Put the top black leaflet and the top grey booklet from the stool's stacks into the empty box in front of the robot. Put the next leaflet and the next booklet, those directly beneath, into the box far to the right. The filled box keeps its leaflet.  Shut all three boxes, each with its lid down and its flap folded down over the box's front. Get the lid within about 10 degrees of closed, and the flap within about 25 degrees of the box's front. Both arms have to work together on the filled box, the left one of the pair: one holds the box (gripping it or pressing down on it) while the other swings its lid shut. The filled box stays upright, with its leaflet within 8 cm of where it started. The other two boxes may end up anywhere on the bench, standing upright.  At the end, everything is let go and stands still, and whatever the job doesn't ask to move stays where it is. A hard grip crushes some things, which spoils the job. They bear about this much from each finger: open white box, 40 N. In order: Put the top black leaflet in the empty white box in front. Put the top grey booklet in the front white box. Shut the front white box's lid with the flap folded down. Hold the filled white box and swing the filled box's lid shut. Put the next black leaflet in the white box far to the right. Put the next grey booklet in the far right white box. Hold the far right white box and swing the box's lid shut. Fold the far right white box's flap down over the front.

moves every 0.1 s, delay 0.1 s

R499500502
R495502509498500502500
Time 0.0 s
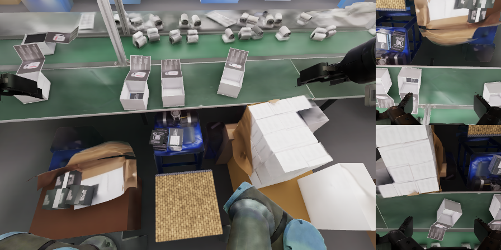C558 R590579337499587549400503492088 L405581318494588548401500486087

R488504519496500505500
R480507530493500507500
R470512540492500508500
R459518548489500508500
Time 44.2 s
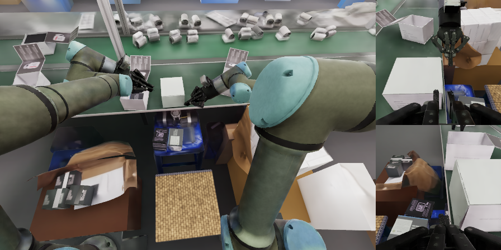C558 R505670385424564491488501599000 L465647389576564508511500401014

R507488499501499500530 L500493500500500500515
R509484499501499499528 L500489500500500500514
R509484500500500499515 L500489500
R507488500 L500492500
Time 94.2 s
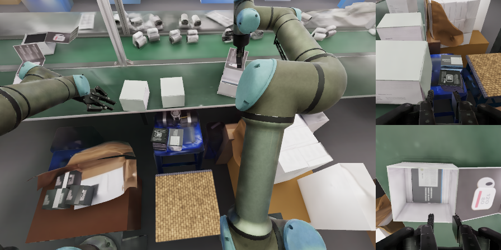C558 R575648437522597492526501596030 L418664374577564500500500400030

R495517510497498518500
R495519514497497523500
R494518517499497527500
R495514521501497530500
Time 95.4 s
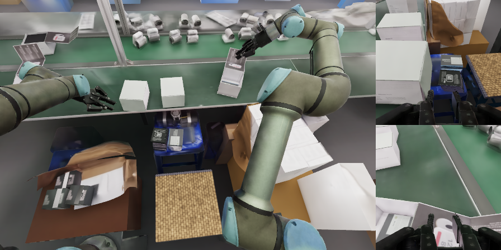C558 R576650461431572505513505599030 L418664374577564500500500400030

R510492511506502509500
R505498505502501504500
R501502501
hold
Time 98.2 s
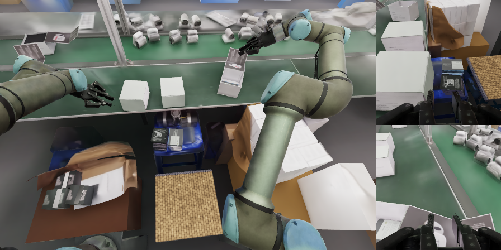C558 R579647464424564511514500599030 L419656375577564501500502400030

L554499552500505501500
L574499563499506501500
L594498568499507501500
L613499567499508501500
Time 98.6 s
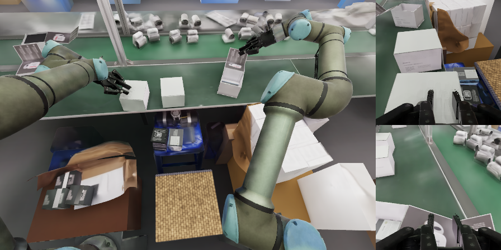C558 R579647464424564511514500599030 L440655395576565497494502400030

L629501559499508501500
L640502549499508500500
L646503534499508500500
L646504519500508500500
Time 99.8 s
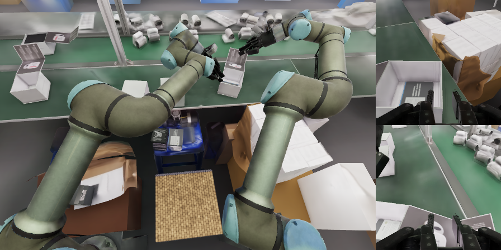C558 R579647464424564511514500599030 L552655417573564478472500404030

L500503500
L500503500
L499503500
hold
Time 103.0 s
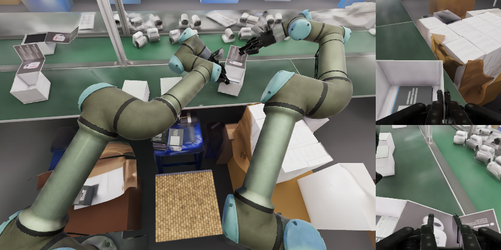C558 R579647464424564511514500599030 L561660415573565478471500404004

L480502513500496500496
L442507535500487500496
L425510543500484500496
L449507527500489500496
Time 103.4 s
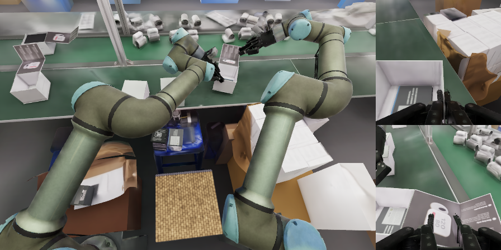C558 R579647464424564511514500599030 L549661421575565484479500402004

L484502508500497500496
hold
hold
hold
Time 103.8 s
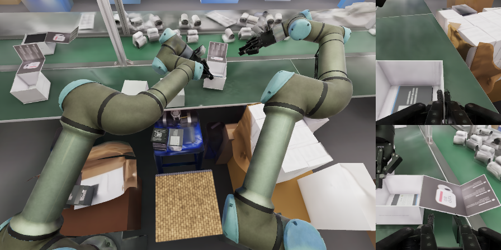C558 R579647464424564511514500599030 L541662425576564489485500401004

hold
R495516503
R485550506
R474582506
R474579501
R485544499
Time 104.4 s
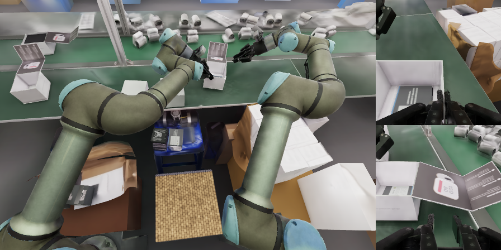C558 R573665466425565511514500599030 L541662425576565489485500401004

R496515499
R500504500
R500503500
R500502499
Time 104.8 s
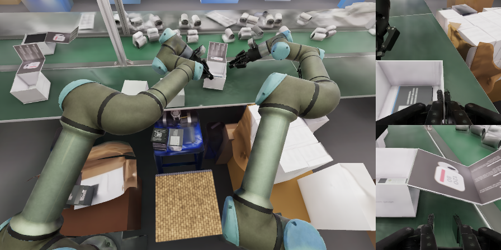C558 R571672466424565511514500599030 L541662425576565489485500401004

R500503499
R500502499
hold
hold
R495502501500500500470 L500502499
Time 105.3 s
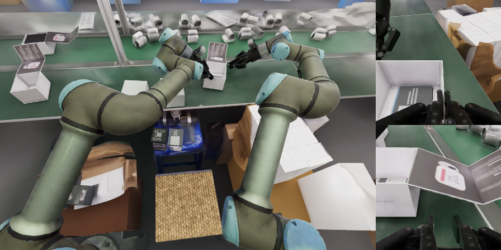C558 R571672466424564511514500599030 L541662425576565489485500401004

R489504502500500500470 L500504500
R484506502500500500472 L500506500
R483507502500500500488 L501506500
R487506501 L500506500
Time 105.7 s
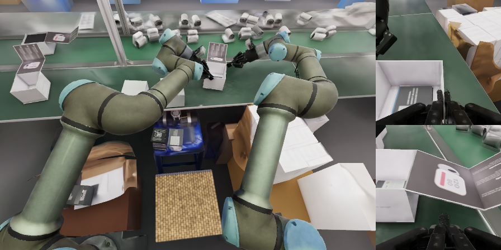C558 R567673466424565511514500599000 L541663425576565489485500401004

R487505502 L500504499
R486506501 L500503499
R483506502 L500502499
R483507501499499501500
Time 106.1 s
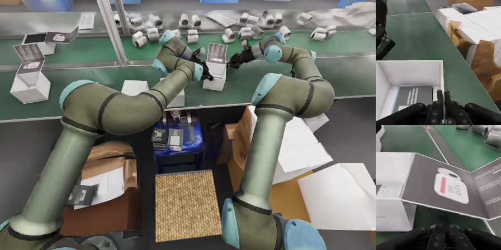C558 R563675467424565511515500599000 L540664425576565489485500401004

R487505501
R493497502
R498489503
R500484504
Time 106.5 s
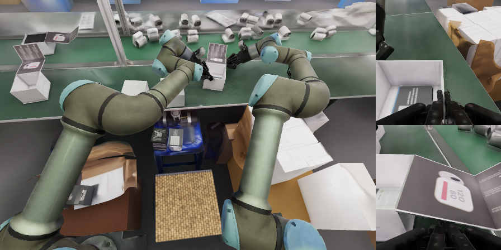C558 R559676467424564510514500599000 L540664425576565489485500401004

R500484503
R500484503
R500484503
R500483504
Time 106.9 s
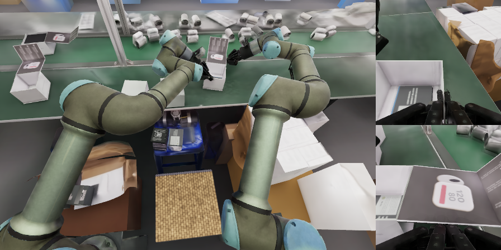C558 R559670469424564510514501599000 L540664425576565489485500401004

R500484503
R499489502
R499489500
R498487498
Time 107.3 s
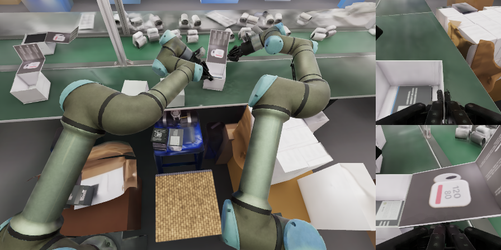C558 R560665470424564510514500599000 L540664425576565489485500401004

R498483496
R498480496
R498482496
R499482496
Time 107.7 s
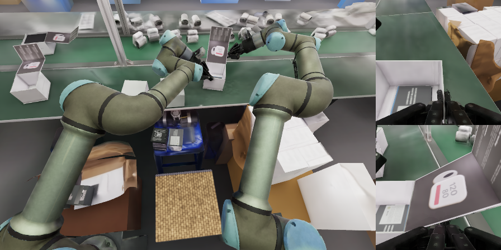C558 R559660469424564510514501599000 L540664425576565489485500401004

R499481496
R499485497
R499488494
R498489491
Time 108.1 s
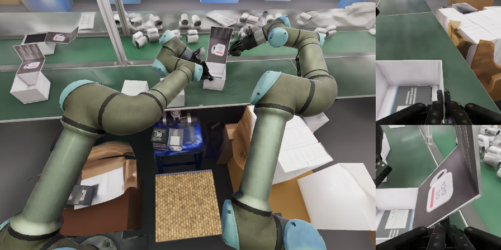C558 R559655467424564510514501599000 L540664425576565489485500401004

R498486488
R499485488
R499486488
R499487488
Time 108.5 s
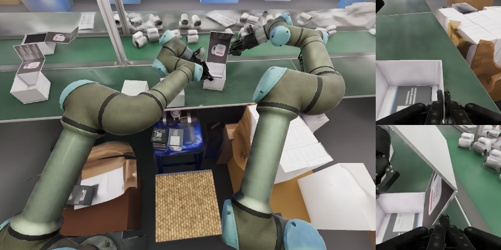C558 R558651463424564510514501599000 L540664425576565489485500401004

R498487488
R499488489
R498490488
R498492487
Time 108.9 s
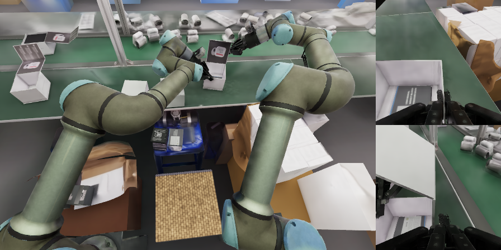C558 R557647459424564510514501599000 L540664425576565489485500401004

R497493484
R498492484
R498493484
R498493485
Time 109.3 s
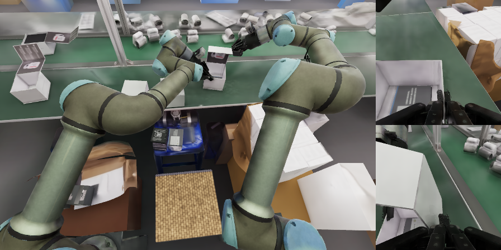C558 R556645454424564510514501599000 L540664425576565489485500401004

R497493485
R497493484
R498495490
R499498489
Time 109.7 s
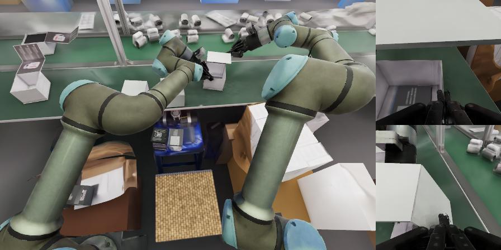C558 R555643448424564510514501599000 L540664425576565489485500401004

R499501488
R498502483
R497501484
R497501484
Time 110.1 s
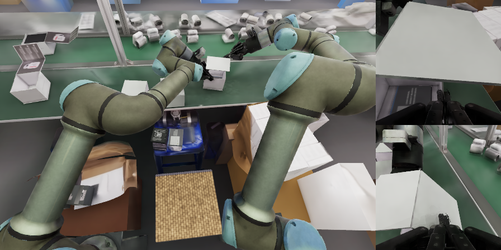C558 R555644445424564510514501599000 L540664425576565489485500401004

R497501484
R498501486
R499500491 L500500500500500500514
R500500495 L500500500500500500511
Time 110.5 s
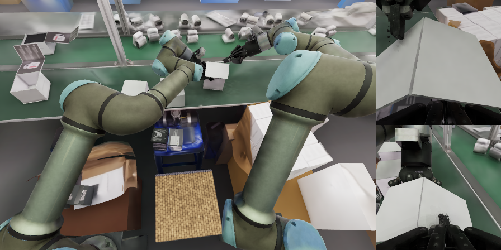C558 R553644439424564510514501599000 L540664425576565489485500401004

R501500497 L495496501500500500511
R501500497 L491493502
R501500497 L486489503
R500500497 L486488503
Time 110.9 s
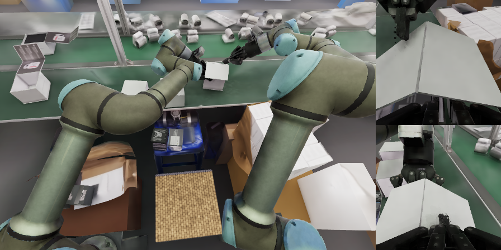C558 R553645438424564510514501599000 L539663425575565488485499401014

R500500497 L486488502
R500500497 L486489502
R500500497 L486489503
R501500497 L486489503
